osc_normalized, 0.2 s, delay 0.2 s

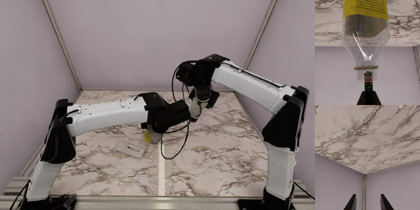R 344 -207 222, 42 -35 -84, 63 78 -1, 30. L 296 33 192, 79 21 -58, -23 97 3, 9. Camera -160 8 636, 76 -1 -65, 0 -100 2

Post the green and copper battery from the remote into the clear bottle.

[0.000, 0.000, 0.000, 0.000, 0.000, 0.000, 0.36, 0.000, 0.000, 0.000, 0.000, 0.000, 0.000, 1.00]
